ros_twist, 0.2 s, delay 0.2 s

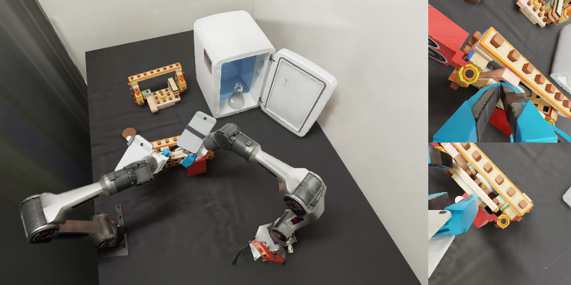R 264 31 147, 27 46 -85, 86 -51 0, 42. L 279 117 146, 64 -3 -77, 60 -60 52, 0. Camera -191 -45 1030, 51 -3 -86, -3 -100 1

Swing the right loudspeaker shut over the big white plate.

right_twist: {linear: {x: 0.000, y: 0.000, z: 0.000}, angular: {x: 0.00, y: 0.00, z: 0.00}}
right_gripper: {position: 0.043}
left_twist: {linear: {x: 0.000, y: 0.000, z: 0.000}, angular: {x: 0.00, y: 0.00, z: 0.00}}
left_gripper: {position: 0.001}
